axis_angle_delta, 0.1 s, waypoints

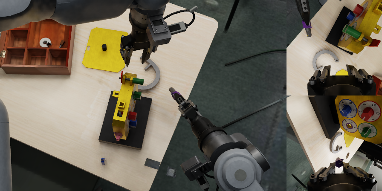R 487 98 109, 58 63 -53, 9 59 80, 19. L 526 239 129, -13 10 -99, -66 74 16, 43. Camera 108 33 1015, 35 15 -92, 40 -92 0

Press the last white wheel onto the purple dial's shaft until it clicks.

right position: 0.0 -0.4 -0.1; rotation: 0.43 0.90 -0.06 4.7; gripper: 0.0
left position: -0.1 2.6 -0.3; rotation: 0.40 0.82 -0.42 0.2; gripper: 4.4
